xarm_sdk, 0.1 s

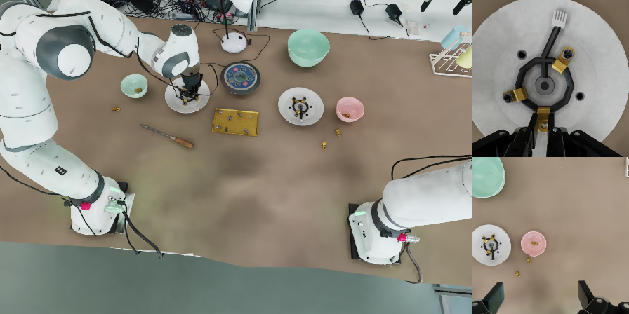R 521 -539 510, -2 0 -100, -3 -100 0, 88. L 480 228 58, 0 1 -100, 92 -39 0, 15. Camera -230 -12 1044, 40 3 -92, 9 -100 1
right.set_servo_cartesian([520.7, -539.1, 509.6, -179.8, 1.4, -1.8])
right.set_gripper_position(850)
left.set_servo_cartesian([480.3, 228.1, 58.2, -179.9, -0.3, 67.1])
left.set_gripper_position(141)

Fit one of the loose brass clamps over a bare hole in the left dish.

left.set_servo_cartesian([481.1, 228.5, 52.4, -180.0, -0.3, 67.1])
left.set_gripper_position(0)
